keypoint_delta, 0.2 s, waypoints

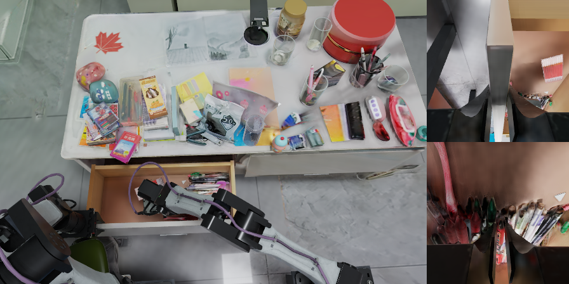R -89 1075 221, 2 99 17, -15 -17 97, 10. L -352 967 122, 0 100 1, -3 -1 100, 17. Camera 1362, 0 92 39, 100 0 0

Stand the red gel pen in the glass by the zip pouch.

R491430500496498510500502490 L499500495503501481501500515
